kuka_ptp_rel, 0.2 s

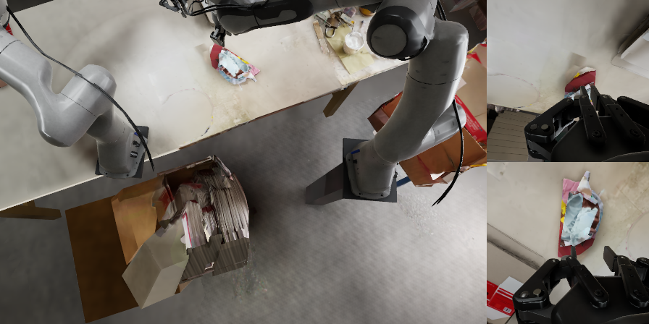R joints 31 32 33 -93 -21 119 4, 354 103 189, 0 0 -100, -91 42 0, 46. L joints 63 59 -84 -123 35 115 84, 467 266 162, -29 -37 -88, 80 -60 -1, 12. Camera -304 -10 1147, 22 1 -98, 8 -100 0

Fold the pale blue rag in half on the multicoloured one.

R: PTP_REL {A1 -0.01, A2 -0.20, A3 -0.06, A4 -0.39, A5 -0.13, A6 0.29, A7 0.21}
R: GRIP(44.8)
L: PTP_REL {A1 0.01, A2 0.00, A3 0.02, A4 -0.05, A5 0.02, A6 0.04, A7 0.01}
L: GRIP(11.9)
